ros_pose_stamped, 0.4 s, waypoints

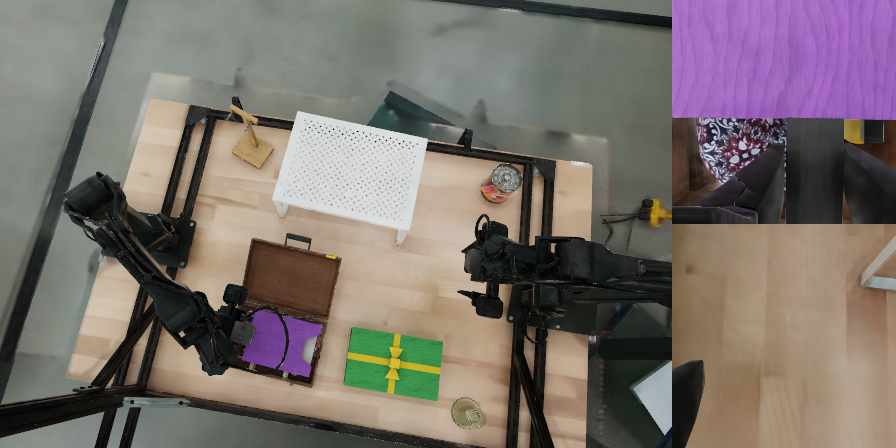R 3 -242 218, 2 48 -88, 100 1 3, 79. L -190 216 78, -2 -30 -95, -100 8 0, 20. Camera -198 -5 1147, 27 4 -96, 16 -99 0
right_pose: {position: {x: 0.0026, y: -0.2422, z: 0.2181}, orientation: {x: -0.680, y: -0.690, z: -0.184, w: 0.166}}
right_gripper: {position: 0.0791}
left_pose: {position: {x: -0.1899, y: 0.2163, z: 0.0778}, orientation: {x: 0.671, y: -0.725, z: 0.104, w: 0.114}}
left_gripper: {position: 0.0199}

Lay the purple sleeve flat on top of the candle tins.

right_pose: {position: {x: -0.0021, y: -0.2439, z: 0.2182}, orientation: {x: -0.688, y: -0.684, z: -0.172, w: 0.169}}
right_gripper: {position: 0.0794}
left_pose: {position: {x: -0.1899, y: 0.2164, z: 0.0778}, orientation: {x: 0.671, y: -0.725, z: 0.104, w: 0.114}}
left_gripper: {position: 0.0000}
